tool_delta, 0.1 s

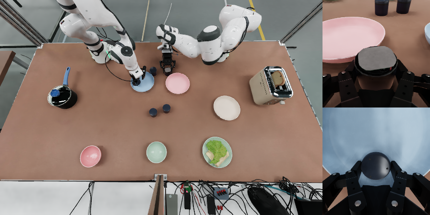R -219 928 563, -2 100 2, -8 1 -100, 62. L 43 914 647, 2 37 -93, -100 0 -2, 61. Camera 940, -1 94 33, 100 1 0

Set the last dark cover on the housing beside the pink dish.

R499496501501500500499 L497500500500499500499
